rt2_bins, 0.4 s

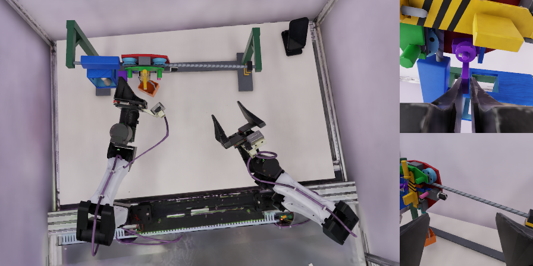R 288 -96 379, 83 37 42, 40 -91 0, 86. L 440 224 320, 96 -23 14, 13 -4 -99, 8. Camera 40 21 1391, 19 -3 -98, -10 -99 1

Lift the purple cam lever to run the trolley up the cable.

0 128 128 128 128 128 128 1 128 127 124 79 132 121 252
